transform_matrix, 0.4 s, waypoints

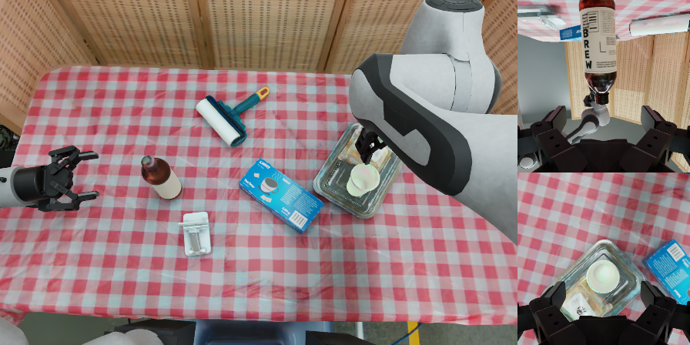R 460 -264 228, -24 -7 -97, -31 95 0, 85. L 394 370 164, 23 -97 2, 97 23 2, 85. Camera 161 -8 874, 35 1 -94, 7 -100 1
right matrix: -0.922 -0.305 -0.239 0.460 -0.297 0.952 -0.072 -0.264 0.249 0.005 -0.968 0.228; gripper: 0.085
left matrix: 0.029 0.973 0.231 0.394 -0.012 0.232 -0.973 0.370 -1.000 0.025 0.018 0.164; gripper: 0.085

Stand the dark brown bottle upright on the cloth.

right matrix: -0.921 -0.306 -0.240 0.460 -0.297 0.952 -0.072 -0.264 0.250 0.005 -0.968 0.228
left matrix: 0.002 0.979 0.203 0.389 -0.007 0.203 -0.979 0.377 -1.000 0.000 0.007 0.165
